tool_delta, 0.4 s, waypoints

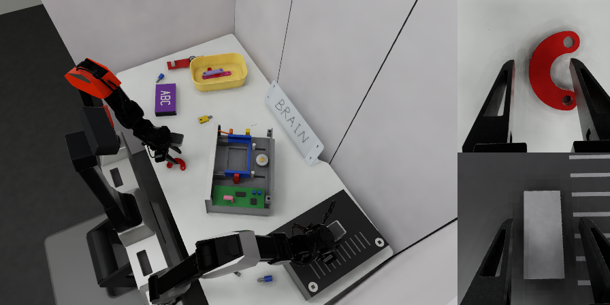R 313 1043 300, 70 58 42, 51 1 -86, 47. L -202 1116 637, 55 83 -9, -16 0 -99, 42. Camera 1157, 0 86 51, 100 0 0

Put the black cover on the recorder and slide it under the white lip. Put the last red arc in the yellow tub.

R491496521499502500501 L484498523500500500501
